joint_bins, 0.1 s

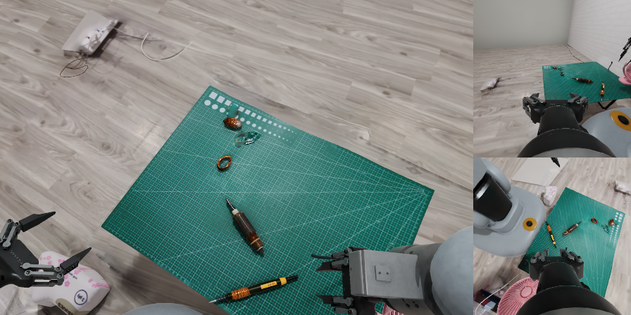R joints -149 -38 104 108 26 -26 -65, 394 -116 176, -8 29 -95, 94 35 3, 37. L joints 115 -81 -74 -137 -14 33 45, 299 324 154, 79 -22 -57, -27 -96 1, 102. Camera 306 -11 762, 37 18 -91, 41 -91 -1

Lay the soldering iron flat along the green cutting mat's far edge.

126 118 126 127 124 130 129 93 128 128 128 128 128 128 128 255
